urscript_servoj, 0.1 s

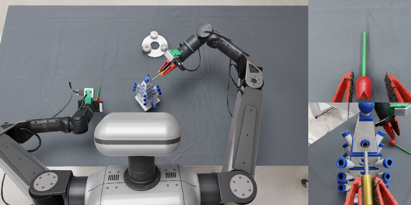R joints 32 158 -118 60 -83 -94, 457 -78 230, -52 74 -42, 82 58 0, 11. L joints -1 128 -44 83 80 -87, 400 238 59, 67 -7 -74, -8 -100 1, 31. Camera 30 -19 1142, 31 -2 -95, -3 -100 1
servoj([0.5529, 2.7562, -2.0539, 1.0397, -1.4426, -1.6368]) # right
rq_move(226) # right
servoj([-0.0255, 2.2376, -0.7650, 1.4551, 1.4049, -1.5183]) # left
rq_move(174) # left

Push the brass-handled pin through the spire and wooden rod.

servoj([0.5520, 2.7545, -2.0461, 1.0405, -1.4382, -1.6366]) # right
rq_move(255) # right
servoj([-0.0093, 2.2337, -0.7715, 1.4710, 1.3930, -1.5136]) # left
rq_move(177) # left
